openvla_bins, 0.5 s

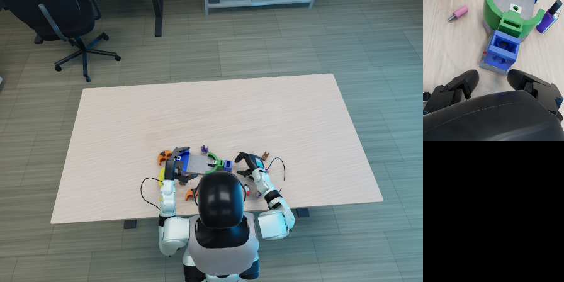R 122 120 1132, -69 30 66, -14 -95 28, 36, tips -12 59 127, -12 105 125, -47 42 56. L -76 81 959, 94 -28 19, -30 -95 7, 94, tips 19 25 124, 20 135 130, 46 40 54. Camera 1105, -2 -47 -88

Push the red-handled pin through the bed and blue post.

139 128 131 157 151 71 76 128 130 128 128 126 128 128 128 128 128 128 128 128 128 128 255 128 128 128 128 128 128 128 128 128
